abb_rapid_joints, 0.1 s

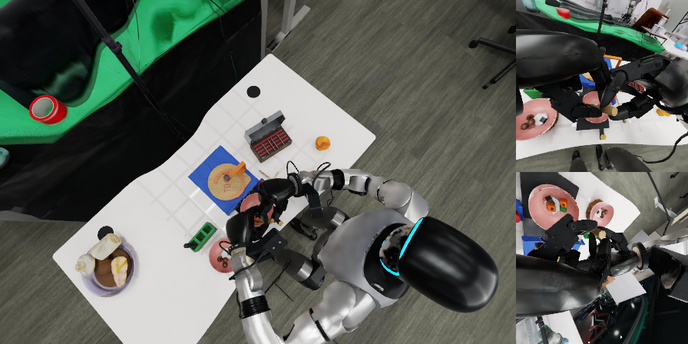R joints -24 -18 35 -4 -16 -10 8, 244 83 220, -26 79 -56, 51 60 61, 23, tips -8 70 128, 1 104 125, -44 51 62. L joints -44 76 -59 -13 -26 -1 -9, 252 93 205, -41 -50 -76, -71 70 -8, 11, tips -14 -78 124, -11 -98 123, -52 -48 59. Camera 248 129 950, 15 -19 -97, -80 -61 0
T_ROB_R: MoveAbsJ [-24.2,-18.1,34.6,-4.5,-16.0,-9.6,8.3], vmax, fine, tool0;
T_ROB_R: g_MoveTo 23.4;
T_ROB_R: Set_thumb [-8.4,70.5,127.6];
T_ROB_R: Set_index [0.8,103.8,125.0];
T_ROB_R: Set_middle [-43.7,50.5,62.1];
T_ROB_L: MoveAbsJ [-43.5,75.5,-58.9,-13.4,-25.6,-1.1,-8.8], vmax, fine, tool0;
T_ROB_L: g_MoveTo 11.4;
T_ROB_L: Set_thumb [-13.7,-78.2,123.8];
T_ROB_L: Set_index [-11.5,-98.4,122.8];
T_ROB_L: Set_middle [-51.7,-47.5,58.6];

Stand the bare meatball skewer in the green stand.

T_ROB_R: MoveAbsJ [-24.3,-18.5,34.2,-4.8,-15.6,-9.4,8.7], vmax, fine, tool0;
T_ROB_R: g_MoveTo 30.2;
T_ROB_R: Set_thumb [-8.3,70.8,127.5];
T_ROB_R: Set_index [0.9,103.2,124.8];
T_ROB_L: g_MoveTo 0.0;
T_ROB_L: Set_index [-11.5,-98.5,122.9];
